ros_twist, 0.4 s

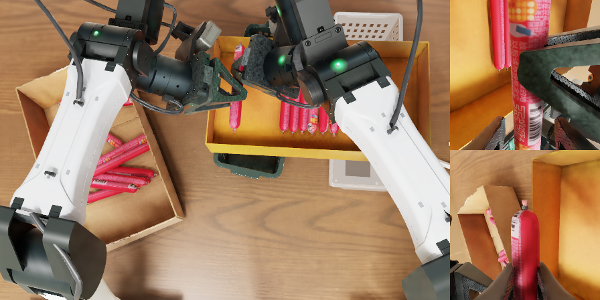R 417 36 220, 26 66 -71, -7 -72 -69, 16. L 372 47 223, -6 -79 -61, -1 -61 79, 36. Camera 144 -3 875, 21 9 -97, 2 -100 -9

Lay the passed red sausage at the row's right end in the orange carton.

right_twist: {linear: {x: 0.000, y: 0.001, z: 0.000}, angular: {x: 0.00, y: 0.00, z: 0.00}}
right_gripper: {position: 0.010}
left_twist: {linear: {x: 0.000, y: 0.054, z: 0.039}, angular: {x: 0.07, y: 0.00, z: 0.09}}
left_gripper: {position: 0.036}
